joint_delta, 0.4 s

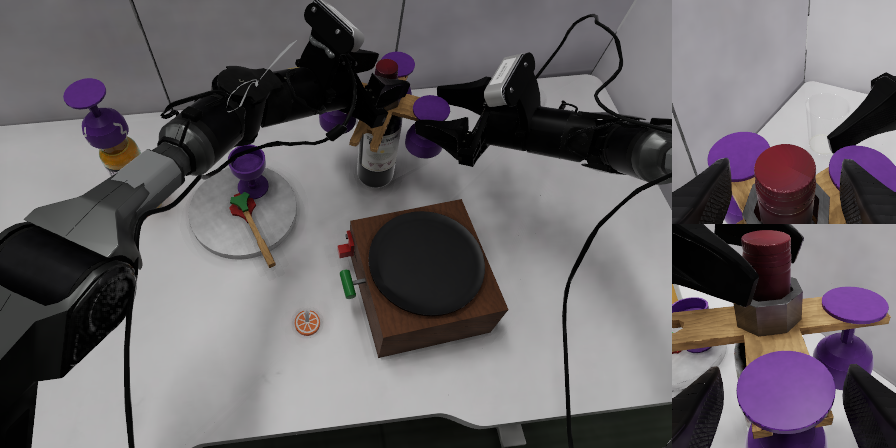R joints -7 117 -68 -84 -56 50, 481 -183 184, 55 79 -27, 82 -58 0, 62. L joints -32 133 -114 -79 28 90, 515 -115 223, 47 -82 -34, -87 -50 0, 56. Camera 17 1 694, 51 -5 -86, -10 -99 0

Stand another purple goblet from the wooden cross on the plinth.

R504501499504510498501 L497499499506488493496
